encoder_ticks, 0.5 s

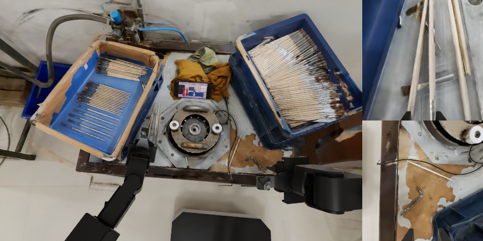R joints -98 17 75 -99 -89 14 88, 512 42 303, 23 28 -93, 96 8 26, 17. L joints 51 -67 -69 94 72 23 -38, 615 430 33, 64 5 -76, -7 -99 -13, 17. Torso joints 100. Base. Camera 457 281 886, 29 1 -96, 9 -100 1
932,2247,2897,923,1038,2209,3053,17,2629,1287,1263,3115,2870,2311,1614,17,100,0,0,2048

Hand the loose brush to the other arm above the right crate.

932,2247,2897,923,1038,2209,3053,17,2626,1291,1263,3115,2866,2314,1623,16,100,0,0,2048
